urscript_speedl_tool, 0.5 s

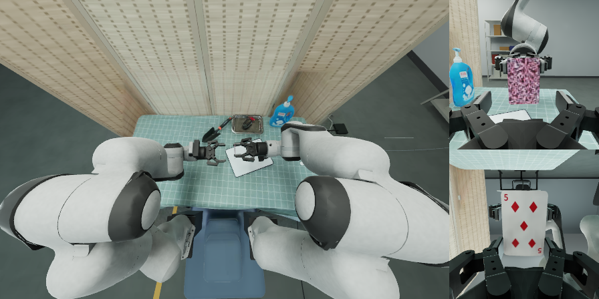R 56 623 255, -100 0 -4, 4 -2 -100, 52. L -7 656 253, 100 0 2, 2 -1 -100, 85. Camera 891, -1 92 38, 100 1 0

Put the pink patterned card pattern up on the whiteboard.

speedl(in_tool([0.000, 0.001, 0.001, 0.00, -0.01, 0.00]), a=5) # right
rq_move(220) # right
speedl(in_tool([0.001, 0.002, 0.000, 0.00, 0.00, 0.00]), a=5) # left
rq_move(0) # left
